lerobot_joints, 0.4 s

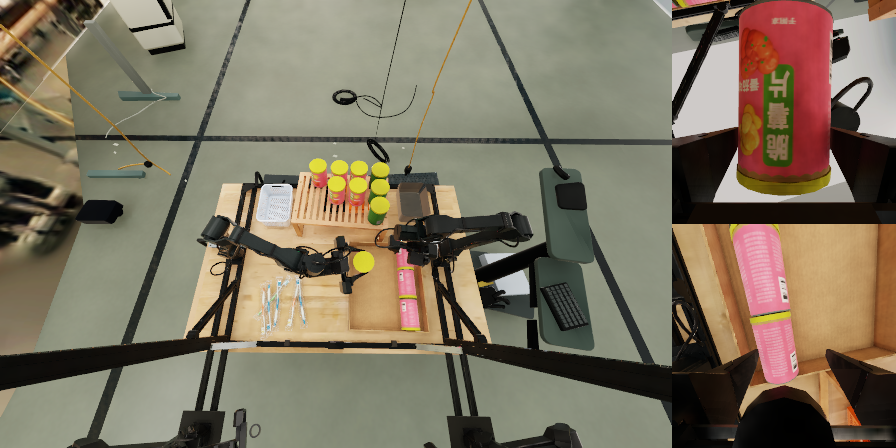R joints -1 63 46 -66 -8 -80, -20 -277 114, -12 14 -98, 18 98 12, 79. L joints -17 107 74 22 -28 8, -91 -89 255, 18 -97 -18, 96 14 22, 69. Camera -287 -8 1014, 40 2 -91, 1 -100 -1
{"right_j1.pos": -1.1, "right_j2.pos": 62.6, "right_j3.pos": 46.3, "right_j4.pos": -65.8, "right_j5.pos": -8.1, "right_j6.pos": -80.3, "right_grip.pos": 99, "left_j1.pos": -17.4, "left_j2.pos": 107.5, "left_j3.pos": 73.8, "left_j4.pos": 21.8, "left_j5.pos": -28.2, "left_j6.pos": 7.6, "left_grip.pos": 86}

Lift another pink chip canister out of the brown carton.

{"right_j1.pos": -0.4, "right_j2.pos": 65.7, "right_j3.pos": 47.2, "right_j4.pos": -68.3, "right_j5.pos": -4.0, "right_j6.pos": -85.2, "right_grip.pos": 100, "left_j1.pos": -19.2, "left_j2.pos": 107.1, "left_j3.pos": 77.9, "left_j4.pos": 13.3, "left_j5.pos": -37.1, "left_j6.pos": -0.6, "left_grip.pos": 73}
